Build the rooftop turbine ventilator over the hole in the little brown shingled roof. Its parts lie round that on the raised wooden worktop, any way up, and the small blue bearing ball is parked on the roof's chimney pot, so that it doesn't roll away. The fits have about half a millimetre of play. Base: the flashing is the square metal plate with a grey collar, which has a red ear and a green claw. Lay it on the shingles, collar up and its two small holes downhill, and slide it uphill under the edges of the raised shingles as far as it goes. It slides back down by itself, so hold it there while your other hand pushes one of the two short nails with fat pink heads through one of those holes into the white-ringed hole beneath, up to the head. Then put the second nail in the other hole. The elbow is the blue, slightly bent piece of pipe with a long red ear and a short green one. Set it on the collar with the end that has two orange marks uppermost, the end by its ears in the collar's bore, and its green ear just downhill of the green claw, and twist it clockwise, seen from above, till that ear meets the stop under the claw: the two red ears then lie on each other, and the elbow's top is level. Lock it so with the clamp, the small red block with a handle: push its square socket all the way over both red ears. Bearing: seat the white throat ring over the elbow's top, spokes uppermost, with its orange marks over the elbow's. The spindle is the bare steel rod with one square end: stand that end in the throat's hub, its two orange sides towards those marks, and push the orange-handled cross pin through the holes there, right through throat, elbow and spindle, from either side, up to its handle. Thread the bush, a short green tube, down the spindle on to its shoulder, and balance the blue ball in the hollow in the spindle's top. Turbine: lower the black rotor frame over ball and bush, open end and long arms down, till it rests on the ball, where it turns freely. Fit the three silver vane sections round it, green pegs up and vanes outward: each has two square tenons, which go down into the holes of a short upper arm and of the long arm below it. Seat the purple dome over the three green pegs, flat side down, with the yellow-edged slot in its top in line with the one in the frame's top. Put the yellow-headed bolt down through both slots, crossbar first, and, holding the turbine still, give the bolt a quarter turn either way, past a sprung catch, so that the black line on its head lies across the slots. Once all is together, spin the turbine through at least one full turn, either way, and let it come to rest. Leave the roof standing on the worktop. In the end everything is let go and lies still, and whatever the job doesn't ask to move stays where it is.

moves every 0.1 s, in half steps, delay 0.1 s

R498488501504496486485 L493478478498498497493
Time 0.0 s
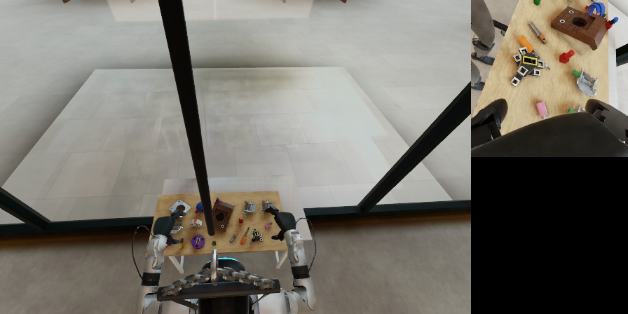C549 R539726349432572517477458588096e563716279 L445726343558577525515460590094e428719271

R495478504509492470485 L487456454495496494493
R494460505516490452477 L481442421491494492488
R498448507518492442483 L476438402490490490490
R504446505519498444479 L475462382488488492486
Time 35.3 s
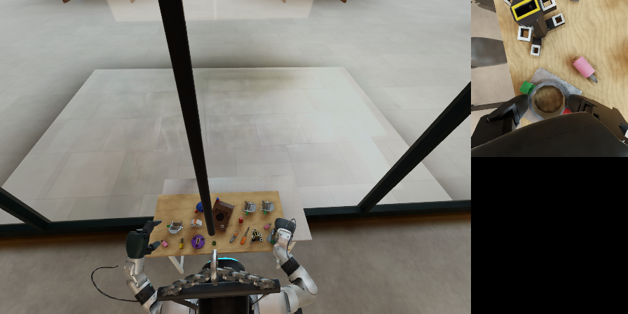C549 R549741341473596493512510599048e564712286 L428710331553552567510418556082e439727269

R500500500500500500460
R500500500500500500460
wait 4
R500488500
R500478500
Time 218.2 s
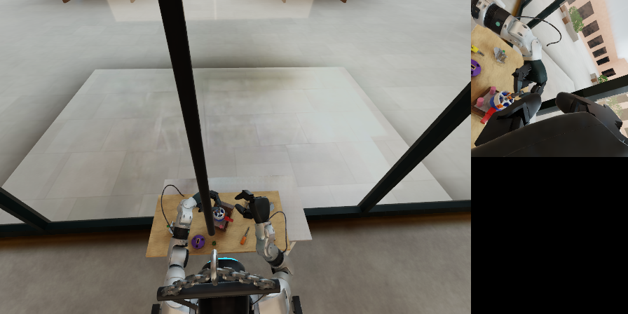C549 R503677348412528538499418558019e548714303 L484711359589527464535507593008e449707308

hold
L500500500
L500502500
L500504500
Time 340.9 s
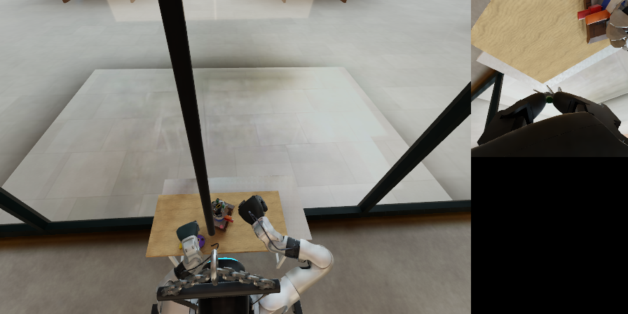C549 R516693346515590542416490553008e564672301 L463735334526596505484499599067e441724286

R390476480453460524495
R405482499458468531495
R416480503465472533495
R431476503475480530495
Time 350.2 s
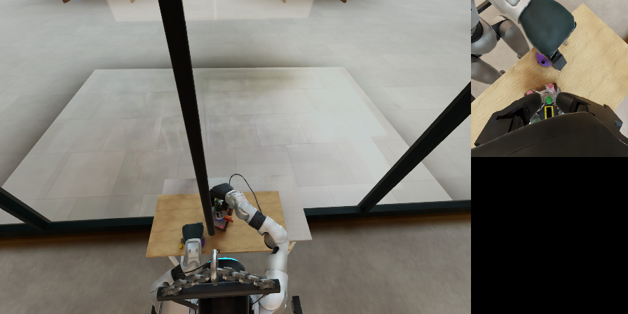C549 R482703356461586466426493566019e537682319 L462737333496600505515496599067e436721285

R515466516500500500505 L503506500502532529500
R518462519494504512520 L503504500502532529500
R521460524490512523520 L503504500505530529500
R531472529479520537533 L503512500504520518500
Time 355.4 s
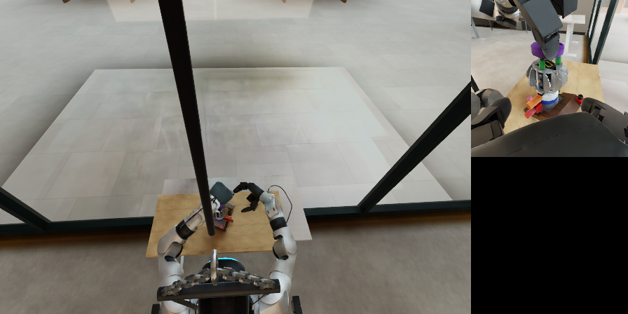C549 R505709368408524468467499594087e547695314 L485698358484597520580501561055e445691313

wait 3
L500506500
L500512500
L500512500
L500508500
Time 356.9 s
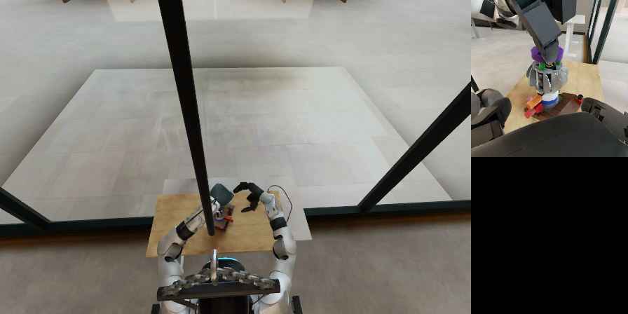C549 R505709368408524468467499594087e547695314 L485701358484597520579500561055e445693312

L501510502
L500514500
L500518500
L500514500
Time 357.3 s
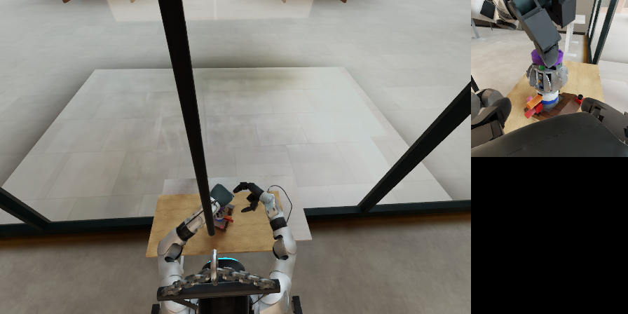C549 R505709368408524468467499594087e547695314 L485703358484597520580500561055e444694312

L500512500
L500516500
L500516500
L500508500
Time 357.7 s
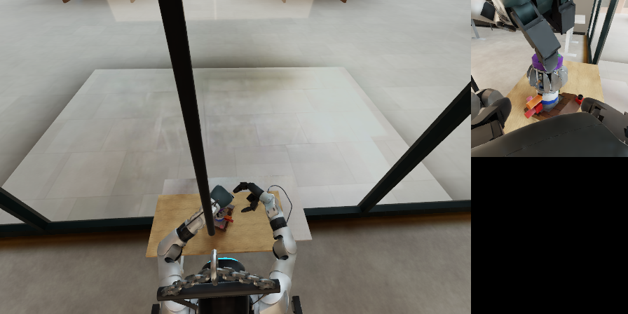C549 R505709368408524468467499594087e547695314 L485705358484597520579500561055e444695312

L500504500
L500504500
L500504500
L500504500
L500504500
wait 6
L500500500
hold
L500498500
L499496498
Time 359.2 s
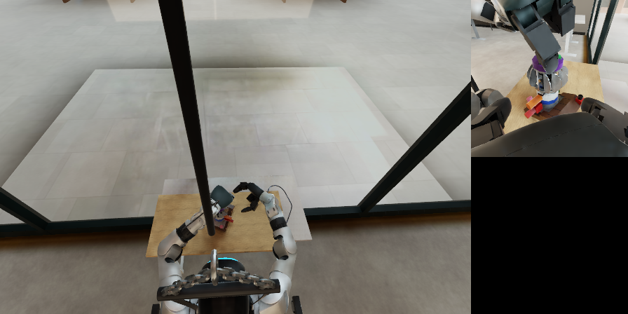C549 R505709368408524468467499594087e547695314 L485705359484597521580500561055e445695312

hold
L502496499500486500490
L502494499502472499490
L498494501502462499490
L498494501503460500490
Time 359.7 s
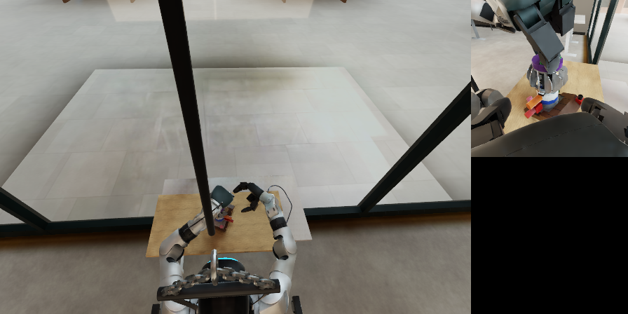C549 R505709368408524468467499594087e547695314 L485705358482597518571500570055e447695312

L501496502503458500490
L500496503503458500490
L498496504502458499490
L497496502503458500490
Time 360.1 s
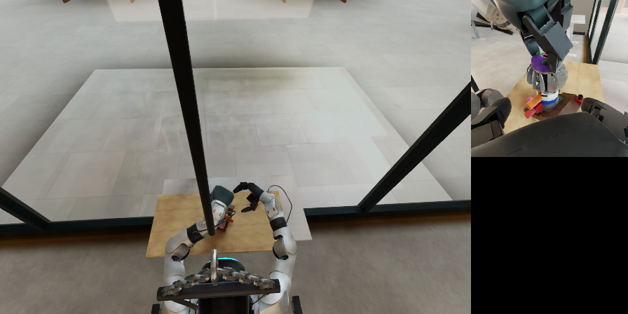C549 R505709368408524468467499594087e547695314 L486705358478597513552500585055e452695314

L497496502503458500490
L497496502503458500490
L498496504503458500490
L498496504503456500490
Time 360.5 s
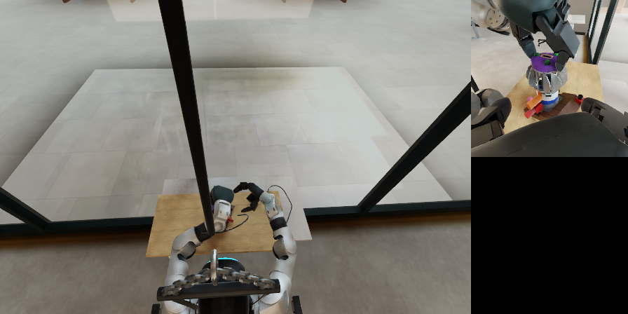C549 R505709368408524468467499594087e547695314 L486705359475597508530500595055e459694315

L497498502503456500490
L495498504503456500490
L495498504501458502490
L497498502501458502490
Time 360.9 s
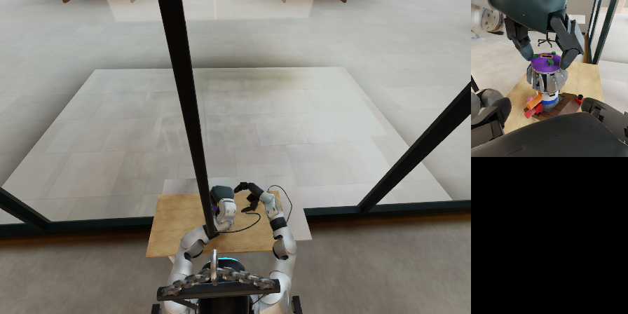C549 R505709368408524468467499594087e547695314 L487705359474597501505500600055e466692315

L496498501501472502490
L494498502501486502490
L497496500
hold
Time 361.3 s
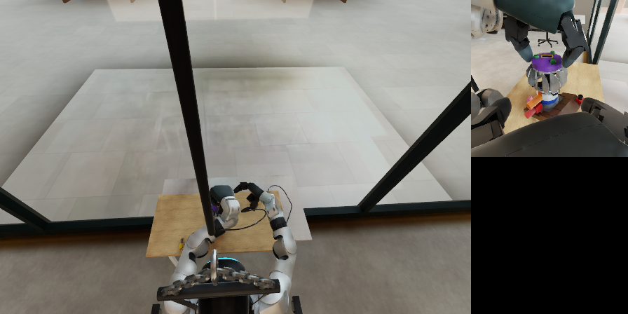C549 R505709368408524468467499594087e547695314 L486705359474597498493500600055e470690315

hold
L500496500
hold
hold
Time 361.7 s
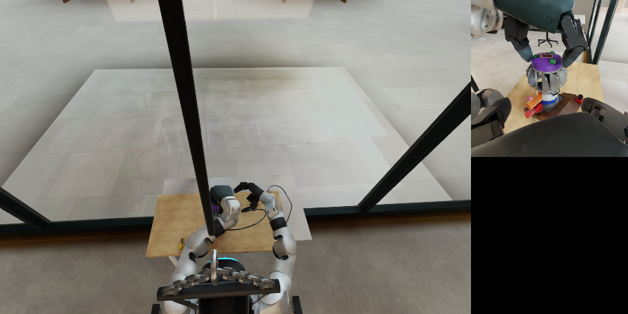C549 R505709368408524468467499594087e547695314 L486705359474596498492500600055e470690315

hold
hold
L500498500503500500522
L500498500503500500522
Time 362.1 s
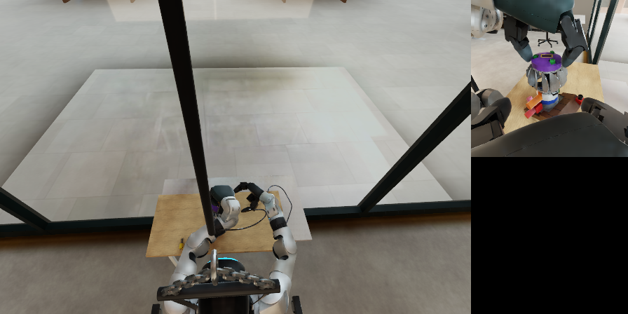C549 R505709368408524468467499594087e547695314 L486705359473596498493500600055e470690315

L501498502503500500518
L500500503502500499512
L498500501502500499509
L500500500500500500507
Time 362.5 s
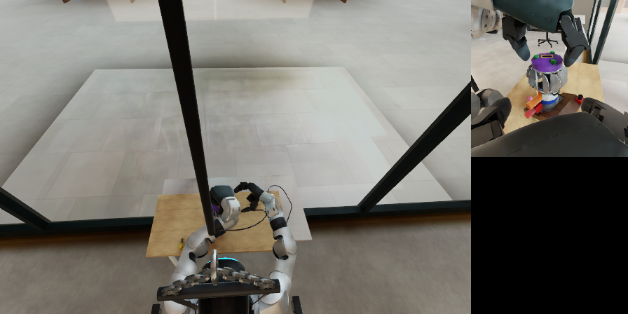C549 R505709368408524468467499594087e547695314 L486704359473596499493499600065e470690315

L500500500500500500506
L500500500500500500505
L500500500500500500505
L500500500500500500505
L500500500500500500505
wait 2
L502488499499500498500
L503478498
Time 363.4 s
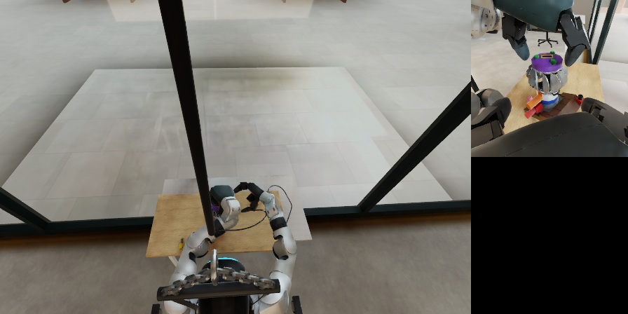C549 R505709368408524468467499594087e547695314 L486704359473596499493499600067e470689315

L504464499
L506458498
L479464512492506506496
L450474524487512513500
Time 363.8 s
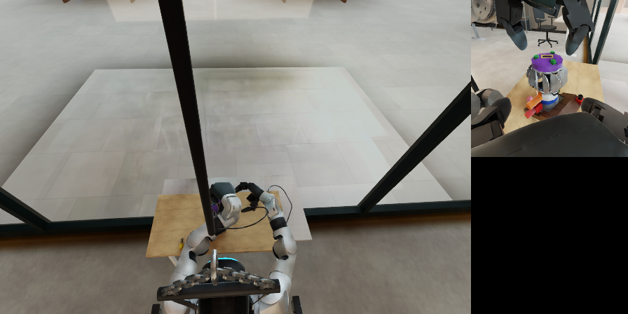C549 R505709368408524468467499594087e547695314 L486697360472596499493499600067e468687315

L415506541483526521493
L402532550483540524494
L396560546483552521490
L404570540485562517491
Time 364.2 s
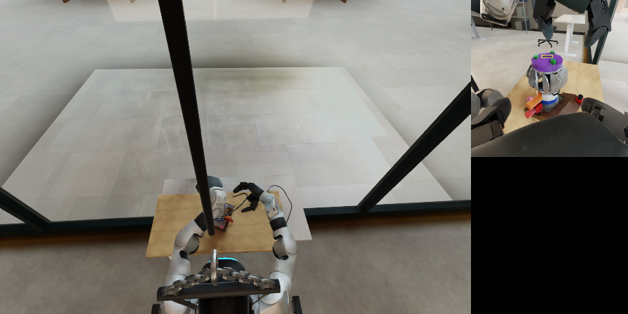C549 R505709368408524468467499594087e547695314 L467702368459591496509509599062e456689315

L419578523490570510487
L432578511492576503490
L443572489498574497487
L457566475500576490491
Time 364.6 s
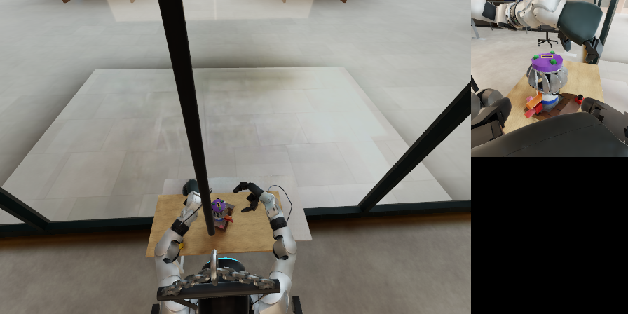C549 R505709368408524468467499594087e547695314 L450715370453588505540516590050e440695309

L473556453500574484488
L486550440501574482491
L499540422498574478487
L506532408496572475491
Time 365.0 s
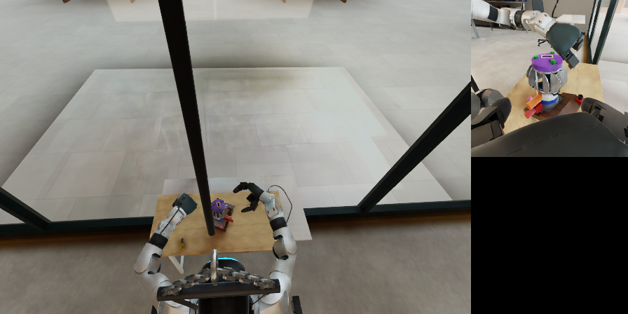C549 R505709368408524468467499594087e547695314 L441729360464591523578515561036e425697296

L511522394490568472494
L516516388489564470500
L520508393488556472500
L519502401487548474500
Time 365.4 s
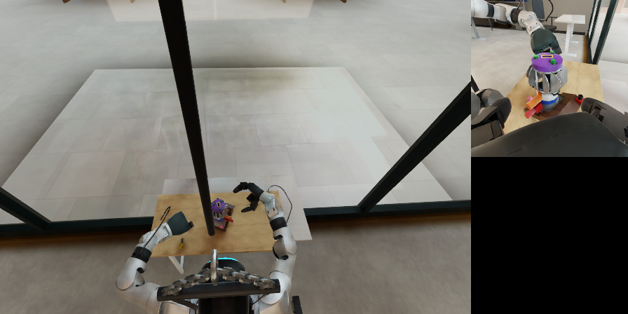C549 R505709368408524468467499594087e547695314 L441735340487596525596506527031e418694285

L515500422487534480500
L513504436488526484500
L510500464493514488500
L506496485497506492500
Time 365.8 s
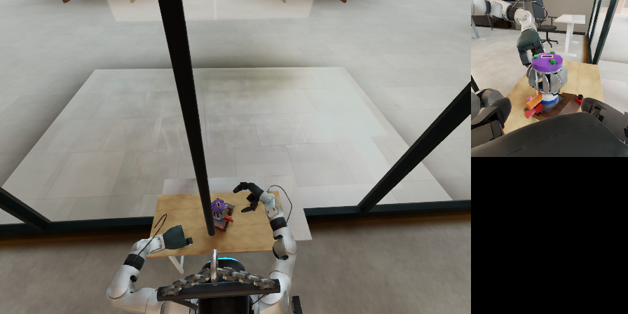C549 R505709368408524468467499594087e547695314 L442736329499598519600500508031e416691280

L503494498
L500494500
L500494500
L500494500
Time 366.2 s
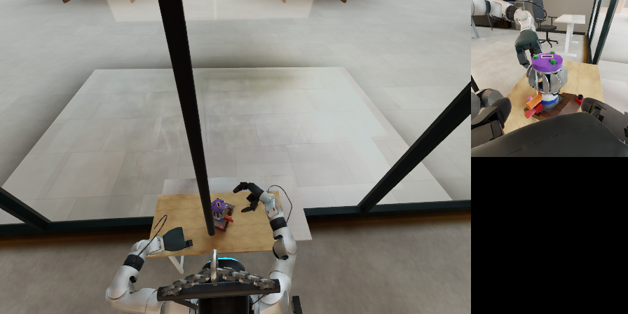C549 R505709368408524468467499594087e547695314 L443736328500598518600499507031e416691279

L501496502
hold
hold
hold
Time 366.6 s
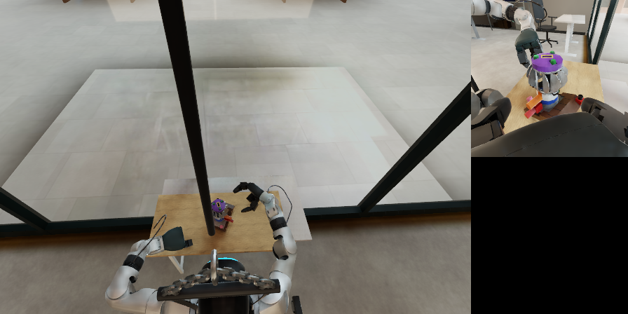C549 R505709368408524468467499594087e547695314 L443736329501598519600498508031e416691279

hold
L500512500
L500520500500498500500
L498526501
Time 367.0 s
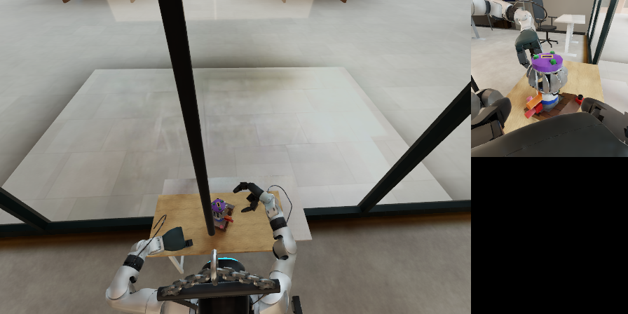C549 R505709368408524468467499594087e547695314 L443736328502598518600496509031e416692279

L497524502
L498518501
L497516500
L497518500
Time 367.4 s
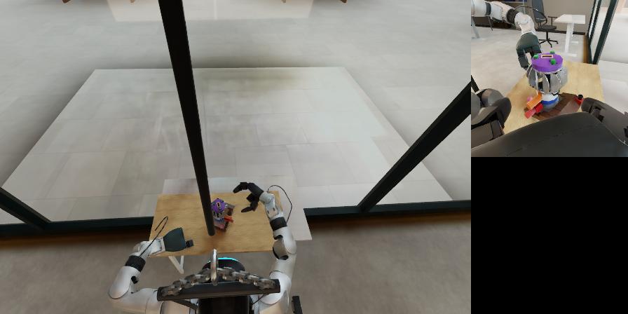C549 R505709368408524468467499594087e547695314 L443739329502598519599496509031e416694279

L499522498
L499522498
L499516498
L497508500
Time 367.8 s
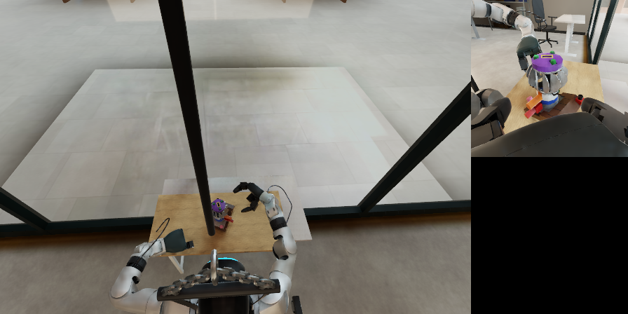C549 R505709368408524468467499594087e547695314 L443742329502598519599496510031e416695280

L499506498
L499504498
L499504498
L499504498501500502470
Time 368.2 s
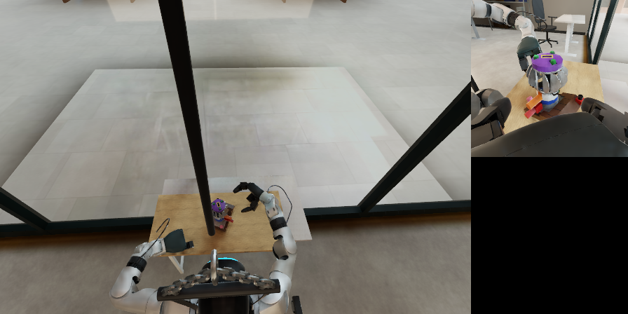C549 R505709368408524468467499594088e547695314 L443742329502598519599496510031e417695280

L500504500501500502470
L502502499501500502481
L502500499500502500488
L502500499500500500488
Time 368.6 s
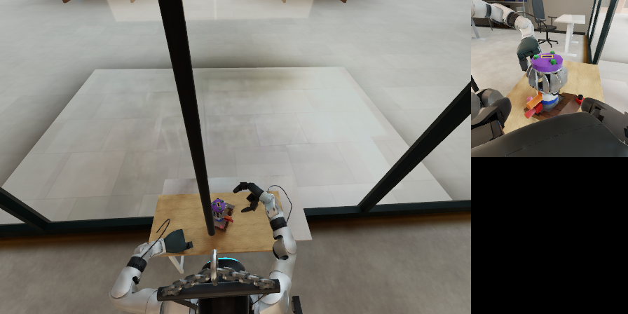C549 R505709368408524468467499594088e547695314 L443743329501598519600497509015e417695280

L499500498500500500488
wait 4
L500486500
L500472500
L534432504504494482490
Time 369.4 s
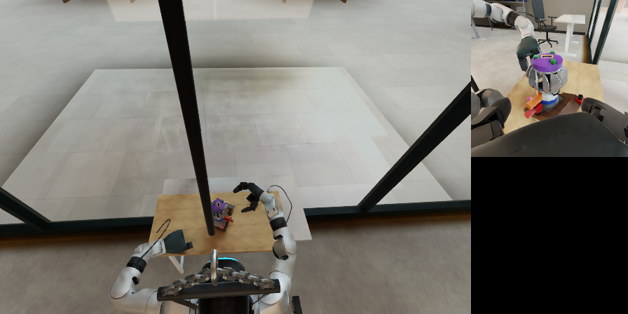C549 R505709368408524468467499594088e547695314 L442742328500598519600498510015e416694279

L569396509509490463490
L596370508505484445490
L600366507500482439490
L585370514492478432490
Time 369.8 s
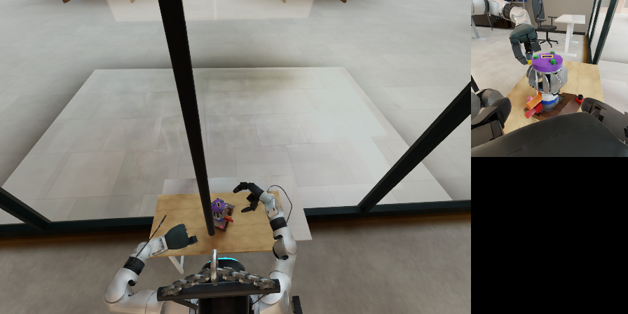C549 R505709368408524468467499594088e547695314 L453726329518596522596478516015e415690277

L569378519485476430490
L545388538481474428490
L529402549477476429490
L517418563474480431490
